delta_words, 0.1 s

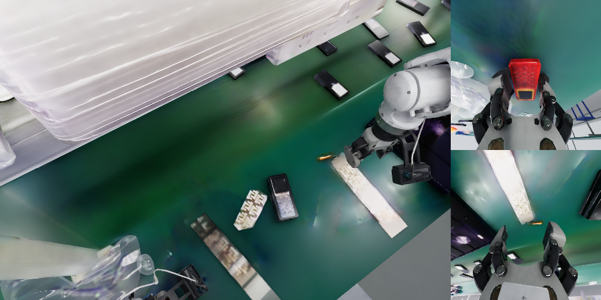R 364 632 254, 3 98 -18, -98 0 -19, 78. L -141 741 -111, 0 100 0, 63 0 -78, 53. Camera 753, 0 92 40, 100 0 0

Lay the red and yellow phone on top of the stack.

R right 0 open 1 L right 1 up 10 tipaway 0 close 41
